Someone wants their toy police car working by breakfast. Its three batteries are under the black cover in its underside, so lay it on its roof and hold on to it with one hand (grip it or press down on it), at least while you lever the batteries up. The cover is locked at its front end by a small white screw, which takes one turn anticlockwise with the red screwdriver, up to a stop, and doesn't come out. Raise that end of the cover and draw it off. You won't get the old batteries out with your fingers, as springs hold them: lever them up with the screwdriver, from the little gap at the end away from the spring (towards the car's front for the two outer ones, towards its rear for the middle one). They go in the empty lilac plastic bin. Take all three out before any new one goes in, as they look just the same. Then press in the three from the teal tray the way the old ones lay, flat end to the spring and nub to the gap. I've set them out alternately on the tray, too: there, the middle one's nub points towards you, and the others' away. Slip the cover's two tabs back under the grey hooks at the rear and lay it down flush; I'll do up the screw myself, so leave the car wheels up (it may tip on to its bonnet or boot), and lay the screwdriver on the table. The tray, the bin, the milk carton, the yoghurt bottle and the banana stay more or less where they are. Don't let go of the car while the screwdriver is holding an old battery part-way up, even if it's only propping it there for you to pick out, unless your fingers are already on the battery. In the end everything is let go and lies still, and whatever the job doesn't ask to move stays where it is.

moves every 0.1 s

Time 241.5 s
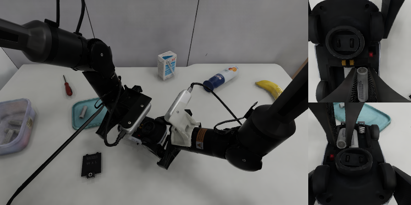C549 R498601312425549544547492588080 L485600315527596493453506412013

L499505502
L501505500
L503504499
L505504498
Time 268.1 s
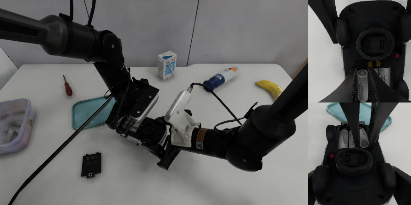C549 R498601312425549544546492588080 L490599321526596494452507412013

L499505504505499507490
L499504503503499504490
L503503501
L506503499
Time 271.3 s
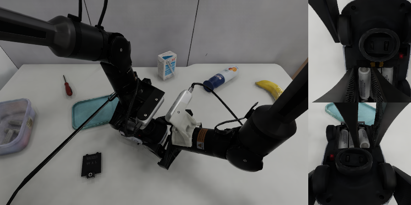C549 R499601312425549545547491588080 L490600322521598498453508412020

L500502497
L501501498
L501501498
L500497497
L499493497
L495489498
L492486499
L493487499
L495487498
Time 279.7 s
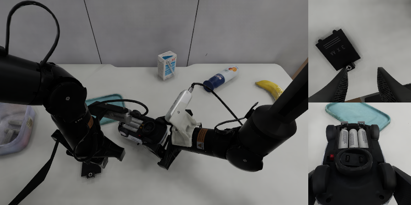C549 R499601312425549544547492588080 L464602291501600493597497476036

L482505493501459502500
L483504495501460502500
L489508499502470500500
L494513502503480499500
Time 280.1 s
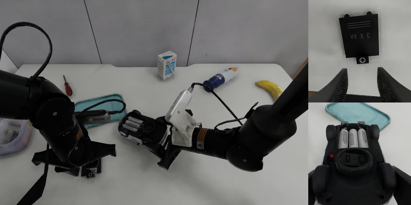C549 R499601312425549544547492588080 L458606288499600492599502516036

L499508505503490498500
L501503505502495498500
L502498505502498498500
L502496504
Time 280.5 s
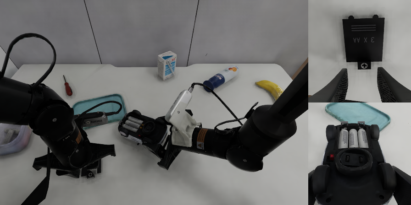C549 R499601312425549544547492588080 L457608288500600493598502521036

L502496504
L502496504
L502496504
L502496503
L502497503
L502498502
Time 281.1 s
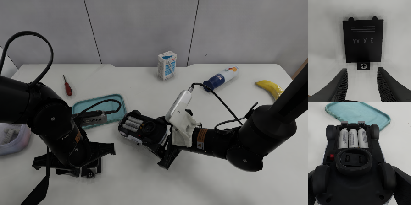C549 R499601312425549544547492588080 L457608289501600494598501522036

L501499502
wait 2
L502507501
L503514501500500499500
L502518500
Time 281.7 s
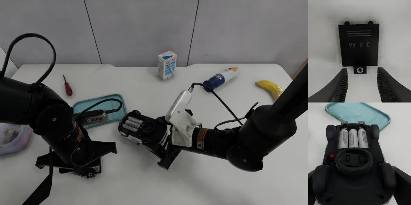C549 R499601312425549544547492588080 L458609290502600496598498522036

L499519498
L498517495
L498516495
L498512495
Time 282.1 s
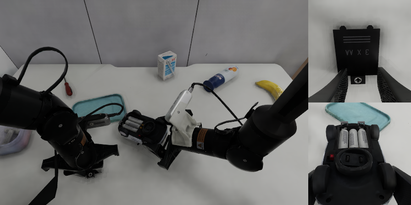C549 R499601312425549544547492588080 L459614290503600496597498522036

L497508495
L497505494
L497505494
L496505494497501501500
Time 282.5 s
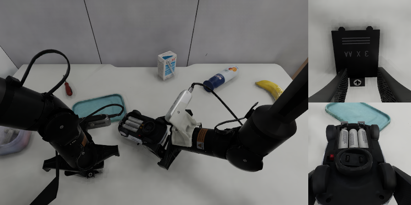C549 R499601312425549544547492588080 L459614290503600496597498522036

L497505494
L497504495
L497503495
L497503496
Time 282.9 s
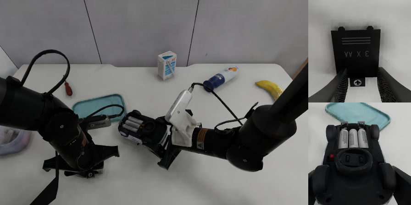C549 R499601312425549544547492588080 L459614290504600496598497521036

L497503496
L497503496
L497503496
L497503496
L497503496
L497503496
L497503496
L497503496
L497503496498499501478
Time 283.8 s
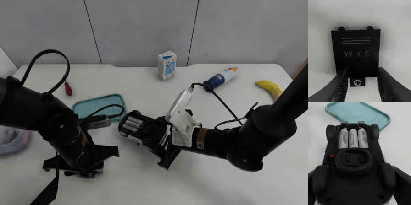C549 R499601312425549544547492588080 L459614290503600495598498521031

L497503496499499501478
L499503497499500501488
L500503498
L500503498
L500503498
L500503498500500500506
L500503498
L500503498
L500503498
L500503498
L500503498
L500503498
L500503498
L500503498
L500503498
L500503498
L500503498
L500503498
L500491498
L501478498
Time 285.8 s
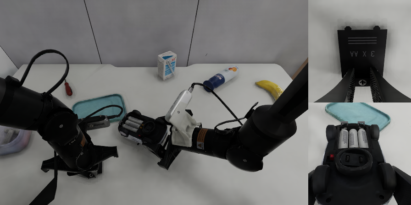C549 R499601312425549544547492588080 L458614289503600494598498522018

L508464504498490498500
L517452513497480496500
L528442525496470492500
L534435531495465489500
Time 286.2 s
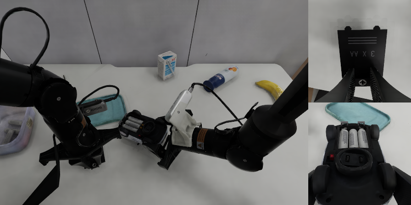C549 R499601312425549544547492588080 L464601293508599491590496543018

L542442538493464487500
L548451542491464485500
L551470545489467485500
L551484544487469485500
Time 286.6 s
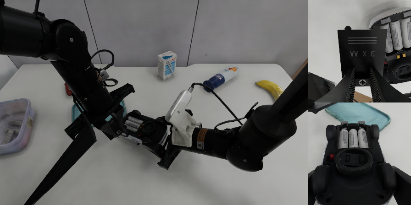C549 R499601312425549544547492588080 L479589308527595489565490575018

L542495536488475488500
L534498529489480490500
L521504517494489493500
L513508509498495496500
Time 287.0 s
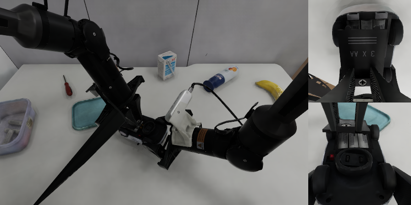C549 R499601312425549544547492588080 L488593315538591484548495588018

L507504506501498498500
L505499506
L504498505
L504498505
L504498505
L504498505
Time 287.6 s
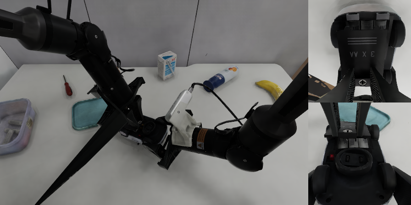C549 R499601312425549545547492588080 L489594315539591484547495588018

L504498505
L503497502
L502495500
L501494501
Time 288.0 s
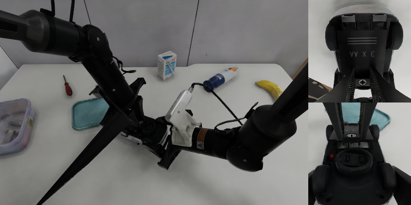C549 R499601312425549545547492588080 L490595316539591485546494589018

L501495501
L500495501
L500496500
L500497500
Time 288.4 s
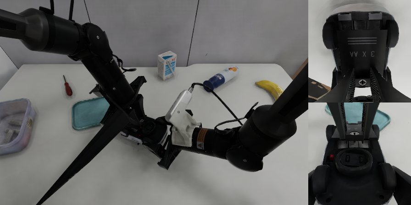C549 R499601312425549545547492588080 L490594317540591486546493588018

L499498500
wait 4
L499503499
L498505499
L498507499498499500500
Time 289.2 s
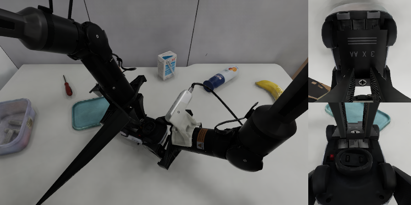C549 R499601312425549545547492588080 L490593317540591486547493588018

L497509499
L497509499
L497509498
L498509498
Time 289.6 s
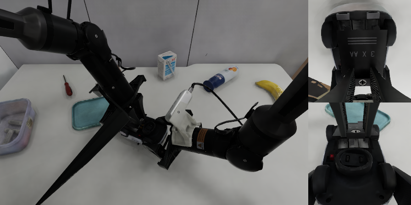C549 R499601312425549545547492588080 L490593317541590486546492588018

L498509498
L498509498
L498509498
L498507499
L499504500
